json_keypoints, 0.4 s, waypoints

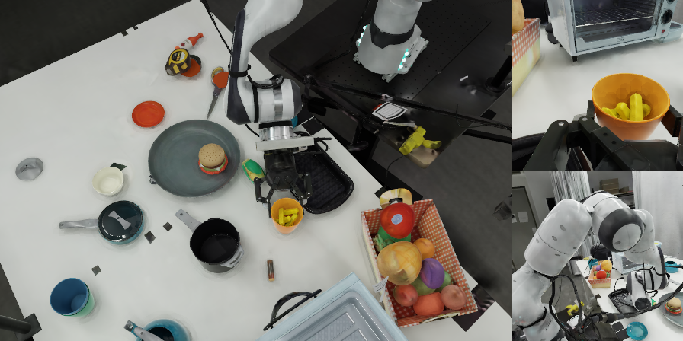R 593 151 56, 60 74 -31, 77 -63 0, 74. Camera 957 402 1023, -36 -35 -86, -70 71 0
{"arm": {"points": [520.5, 62.2, 93.2, 556.2, 180.4, 56.1, 629.1, 120.7, 55.9]}}

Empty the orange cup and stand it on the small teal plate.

{"arm": {"points": [519.9, 61.3, 123.8, 571.2, 166.7, 86.5, 612.9, 132.6, 86.4]}}
